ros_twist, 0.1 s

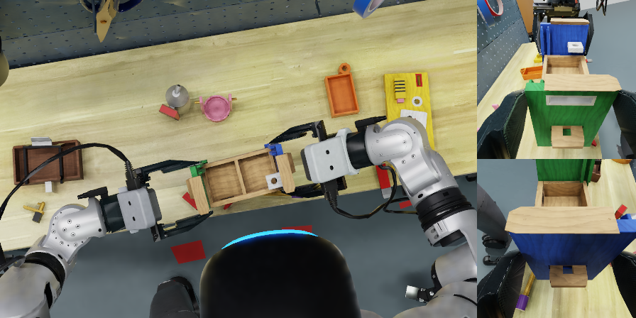R 237 -46 129, -2 87 -49, 97 15 21, 66. L 214 75 143, 19 -97 -15, -97 -16 -20, 66. Camera 103 32 1029, 17 -2 -99, -11 -99 0

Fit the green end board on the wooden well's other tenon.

right_twist: {linear: {x: 0.000, y: 0.000, z: 0.000}, angular: {x: 0.00, y: 0.00, z: 0.00}}
right_gripper: {position: 0.025}
left_twist: {linear: {x: 0.000, y: 0.000, z: 0.000}, angular: {x: 0.00, y: 0.00, z: 0.00}}
left_gripper: {position: 0.030}
